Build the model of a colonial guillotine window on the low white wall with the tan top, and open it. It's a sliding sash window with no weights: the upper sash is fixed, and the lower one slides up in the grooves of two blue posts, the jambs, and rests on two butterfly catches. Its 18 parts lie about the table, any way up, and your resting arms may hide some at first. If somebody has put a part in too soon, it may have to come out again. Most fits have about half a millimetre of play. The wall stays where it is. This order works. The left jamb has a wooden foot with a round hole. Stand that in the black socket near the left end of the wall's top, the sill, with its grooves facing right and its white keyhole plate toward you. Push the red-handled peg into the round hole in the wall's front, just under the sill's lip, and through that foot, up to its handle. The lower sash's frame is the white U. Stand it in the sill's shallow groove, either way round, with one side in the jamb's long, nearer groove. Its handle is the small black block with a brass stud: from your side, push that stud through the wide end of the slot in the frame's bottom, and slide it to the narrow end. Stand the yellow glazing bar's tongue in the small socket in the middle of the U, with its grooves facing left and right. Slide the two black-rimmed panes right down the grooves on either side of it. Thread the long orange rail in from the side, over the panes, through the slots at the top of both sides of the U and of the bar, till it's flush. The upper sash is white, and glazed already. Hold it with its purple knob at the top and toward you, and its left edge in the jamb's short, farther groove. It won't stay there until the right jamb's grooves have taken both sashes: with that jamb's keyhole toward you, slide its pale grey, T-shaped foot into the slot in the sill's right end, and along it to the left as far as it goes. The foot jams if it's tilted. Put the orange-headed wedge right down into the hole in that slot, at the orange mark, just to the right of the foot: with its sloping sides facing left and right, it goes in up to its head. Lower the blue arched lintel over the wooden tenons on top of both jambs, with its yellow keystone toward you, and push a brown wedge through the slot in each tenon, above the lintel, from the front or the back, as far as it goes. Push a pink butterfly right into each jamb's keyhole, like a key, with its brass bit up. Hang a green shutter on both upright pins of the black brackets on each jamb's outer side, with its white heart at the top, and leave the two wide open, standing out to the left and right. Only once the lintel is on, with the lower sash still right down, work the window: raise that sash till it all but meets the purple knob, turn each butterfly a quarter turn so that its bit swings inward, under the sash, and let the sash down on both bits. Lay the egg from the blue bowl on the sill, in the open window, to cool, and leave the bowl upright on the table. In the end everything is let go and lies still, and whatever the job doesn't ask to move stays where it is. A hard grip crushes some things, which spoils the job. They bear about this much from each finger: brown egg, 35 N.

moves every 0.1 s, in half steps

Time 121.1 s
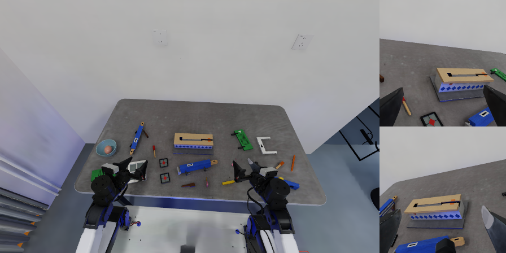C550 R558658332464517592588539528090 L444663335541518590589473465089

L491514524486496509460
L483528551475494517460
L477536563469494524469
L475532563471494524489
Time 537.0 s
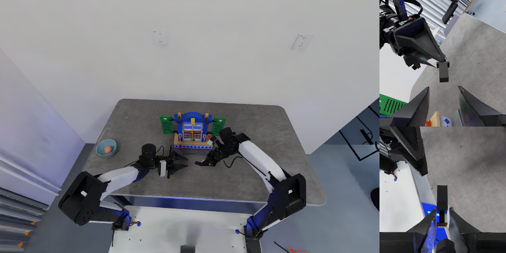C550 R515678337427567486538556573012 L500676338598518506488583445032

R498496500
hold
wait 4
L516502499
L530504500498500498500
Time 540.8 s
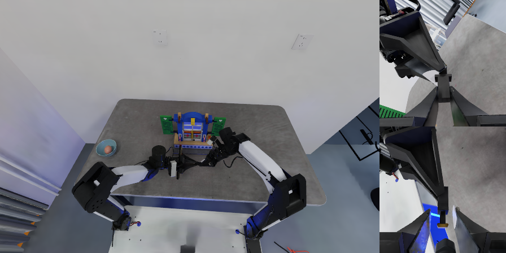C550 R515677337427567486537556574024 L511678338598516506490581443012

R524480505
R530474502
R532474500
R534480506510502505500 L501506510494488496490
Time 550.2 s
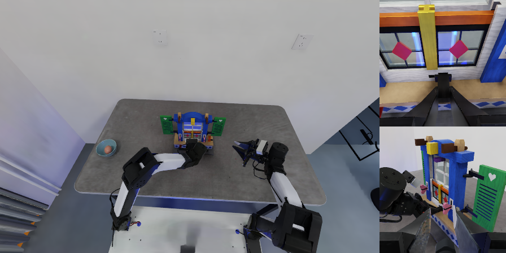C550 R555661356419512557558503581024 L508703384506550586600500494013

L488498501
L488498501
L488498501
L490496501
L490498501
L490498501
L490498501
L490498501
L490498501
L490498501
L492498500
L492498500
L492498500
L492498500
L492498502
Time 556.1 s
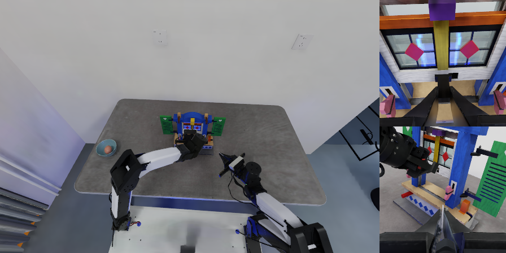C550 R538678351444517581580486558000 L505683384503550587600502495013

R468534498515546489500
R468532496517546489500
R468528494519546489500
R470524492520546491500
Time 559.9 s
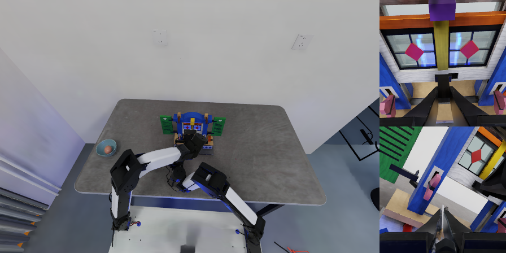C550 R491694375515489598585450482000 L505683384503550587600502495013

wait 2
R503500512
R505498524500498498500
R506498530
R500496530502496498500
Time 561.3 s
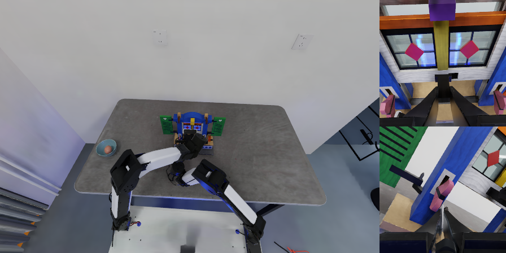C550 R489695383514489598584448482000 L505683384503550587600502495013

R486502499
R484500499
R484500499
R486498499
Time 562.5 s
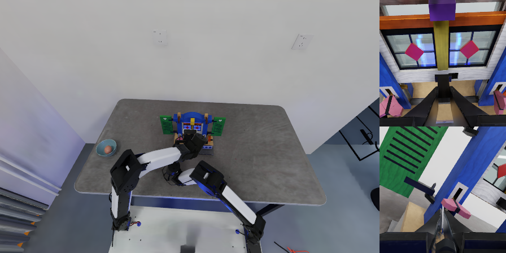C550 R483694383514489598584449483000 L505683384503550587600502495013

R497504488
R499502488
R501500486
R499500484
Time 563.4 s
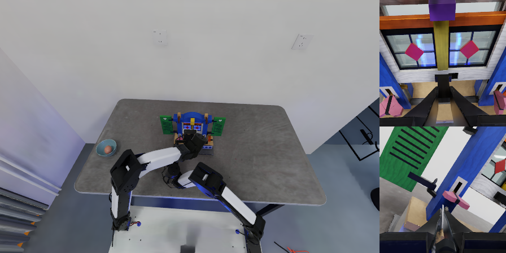C550 R483695380513489598584448483000 L505683384503550587600502495013

R500496498
R500496500
R500496500
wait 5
R495502490501486510500
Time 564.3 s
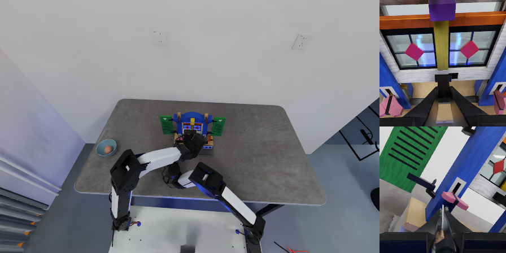C550 R484695379513489599584449483000 L505683384503550587600502495013

R491504482501474520500
R483504477499466528500
R481508473496464530500
R487514473492466532500
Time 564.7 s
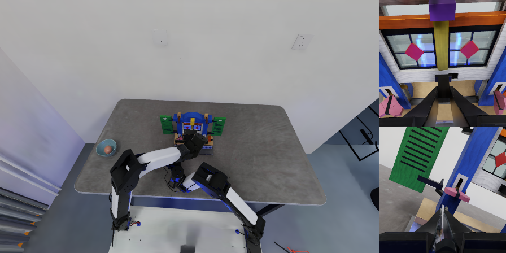C550 R483695376498491600592460498000 L505683384503550587600502495013

R492518470490466531500
R511526475484470533500
R527530481480476533500
R548530493478486533500
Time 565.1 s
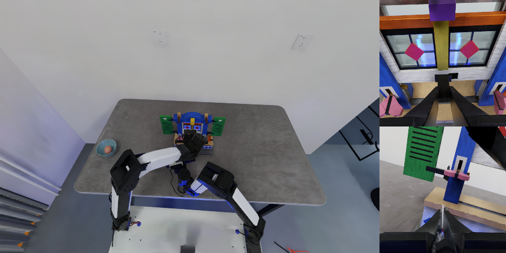C550 R487700370481500598596481519000 L505683384503550587600502495013

R560528501478494531500
R550520503481498525500
R552518501481500527500
R560522499480502531500
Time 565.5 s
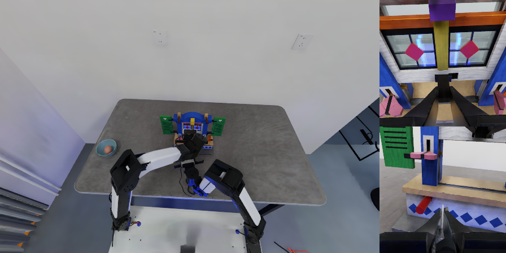C550 R498704370480508598598500520000 L505683384503550587600502495013

R548518501485502525500
R546514498485504527500
R556512491482504533500
R560504495482506539500
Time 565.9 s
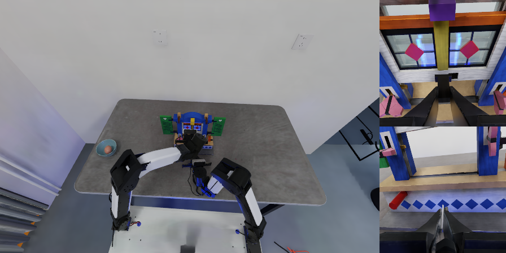C550 R510706369482515597597520515000 L505683384503550587600502495013

R552500495482506541500
R540492496486506543500
R536486498488506543500
R530486500490506543500
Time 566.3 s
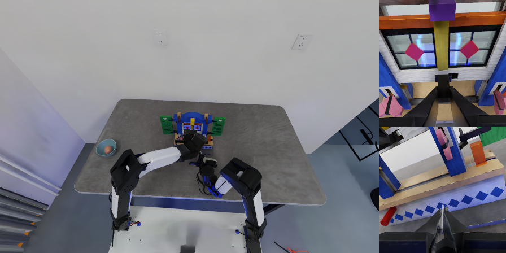C550 R518704369482518597589545508000 L505683384503550587600502495013

R524486501490506545500
R520488501492506544500
R518488501492508542500
R516488501492506542500
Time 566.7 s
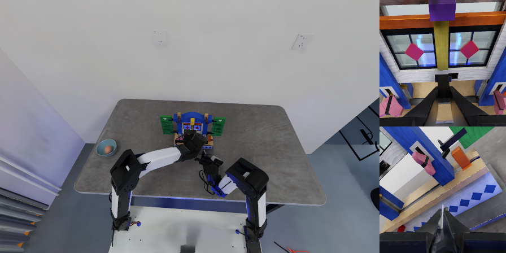C550 R522702369483517597575566502000 L505683384503550587600502495013

R514488503492506544500
R512492503492506544500
R508494502492506542500
R506494502492504542500
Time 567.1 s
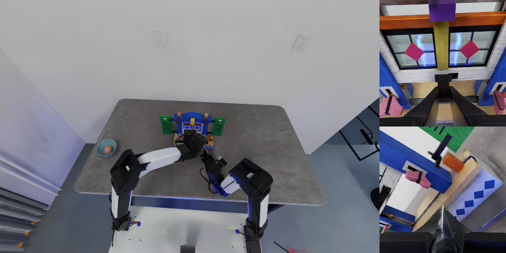C550 R524699370483516597551586495000 L505683384503550587600502495013

R506494504492504544500
R504496504492504544500
R502496504492504542500
R500496504492504544500
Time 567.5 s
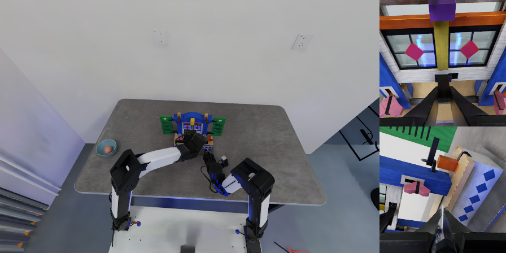C550 R525698370482516597526596490000 L505683384503550587600502495013

R498496504492504544500
R496496504492502544500
R496496504492502544500
R494496504492502544500
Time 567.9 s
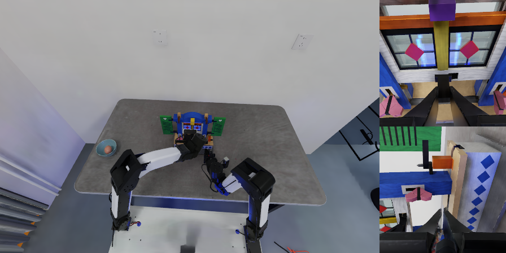C550 R524698371480515597499599485000 L505683384503550587600502495013

R494496504490502545500
R494498504490502545500
R494500502490502543500
R492500504490502543500
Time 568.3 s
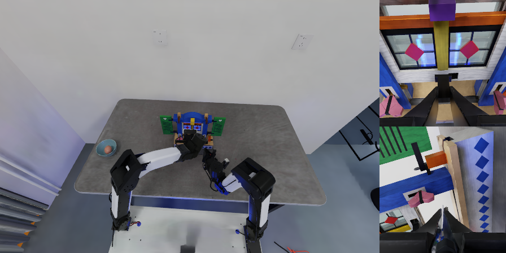C550 R523697372478514597472594480000 L505683384503550587600502495013

R492500504490502543500
R492500504490500545500
R492500504490500545500
R490498505490500545500
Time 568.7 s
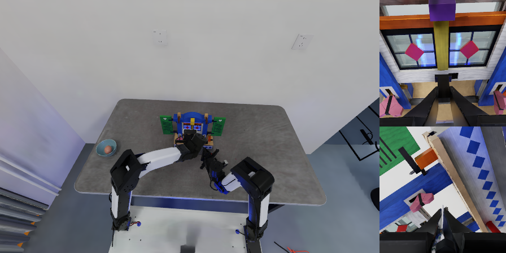C550 R522696373476513596447581476000 L505683384503550587600502495013

R490496507490500545500
R488494507490500545500
R486494507490500543500
R484492505490500543500
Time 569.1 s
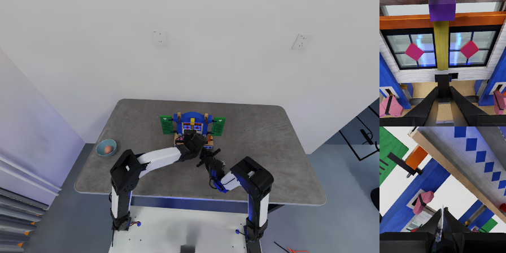C550 R520695374474511596429565473000 L505683384503550587600502495013

R484492503490498545500
R490498503491498528500
R494502500495498512500
R496504500
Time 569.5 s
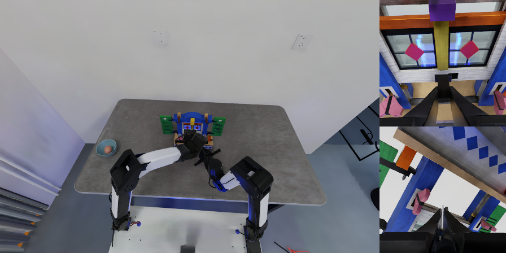C550 R518694374472511596418550471000 L505683384503550587600502495013

hold
hold
hold
R495502510
R491502522502500500500
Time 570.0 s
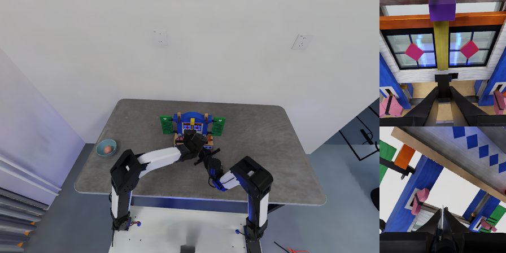C550 R518693375472510595418550471000 L505683384503550587600502495013

R493506528
R495506528
R499504526
R503506524
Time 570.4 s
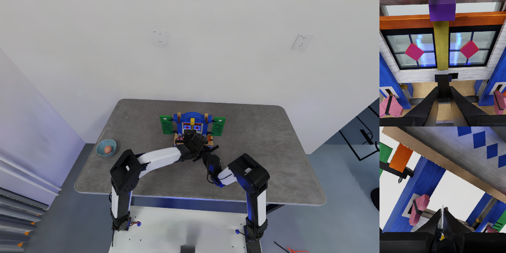C550 R517694381472509596418549471000 L505683384503550587600502495013

R509506516
R512506505
R514510501
R514510499
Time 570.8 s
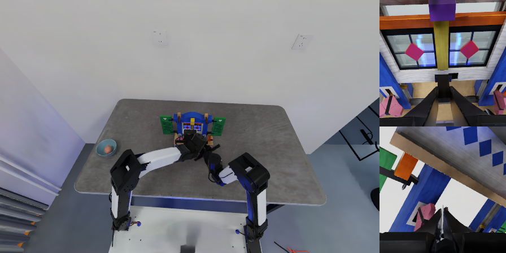C550 R519695382472510596418549471000 L505683384503550587600502495013

R514506499
R514506499
R514508501
R514508501
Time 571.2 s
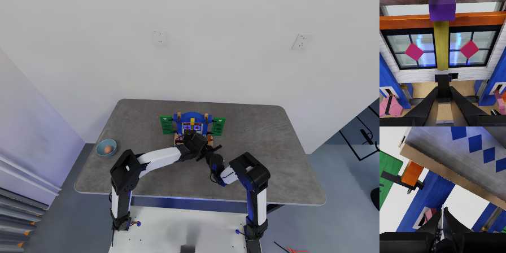C550 R521696382472510596418549471000 L505683384503550587600502495013

R514506499
R514504499
R514500499
R516498499
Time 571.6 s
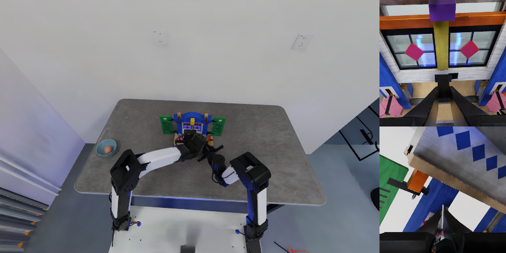C550 R523697382472511596418549471000 L505683384503550587600502495013

R514492499
R512488499
R506492500
hold
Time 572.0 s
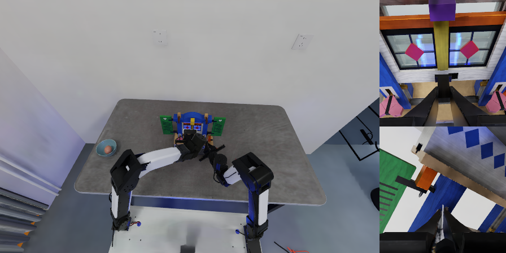C550 R525695382472510596418549471000 L505683384503550587600502495013

R502504494
R501506488
R501502490
R499498490
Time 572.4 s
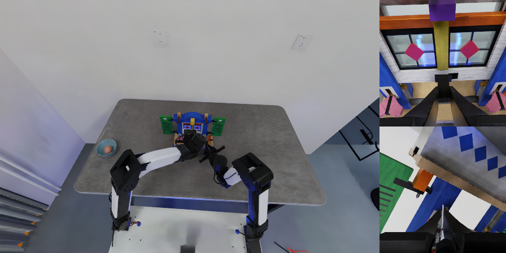C550 R525696380472511595418549470000 L505683384503550587600502495013

R499498486
R501498484
R504496492
R504496500
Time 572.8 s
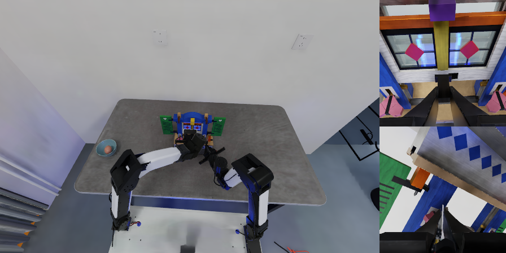C550 R525696378471511595418549469000 L505683384503550587600502495013

R502496500
R502496500
R504496500
R504496502
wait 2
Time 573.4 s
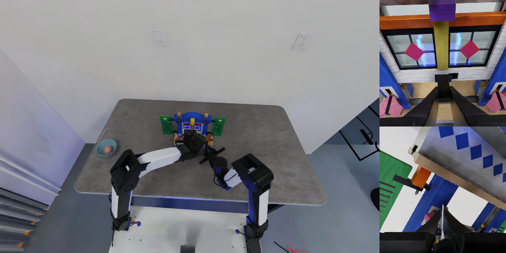C550 R525696378472510595418549470000 L505683384503550587600502495013

hold
hold
R508490494509498485540 L500506498
R515480485519494473540 L500512496
R515474481524492465540 L500518498
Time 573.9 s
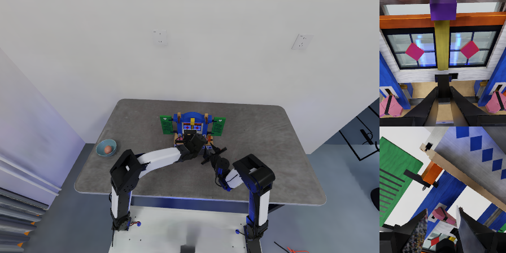C550 R528694377472507596424559474038 L505683384504549587600501495013

R513472479526490465529 L500522498
R513472479526488463516 L500526496
R513472481526488463506 L500532496
R511472479526488463500 L500530496496502504490
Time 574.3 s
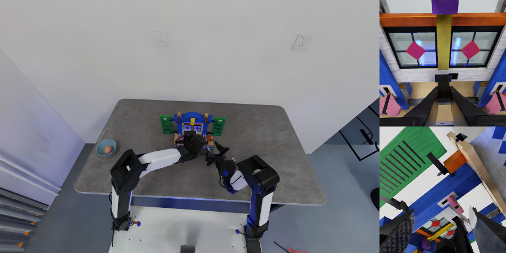C550 R531689374468500595439576480060 L505684384504548588600499496013

R511472477526488463500 L500526496494502504490
R511472477526488463500 L500522496494502504490
R511474479526490463500 L500522496494502504490
R511474479526490463500 L500522496494502504490
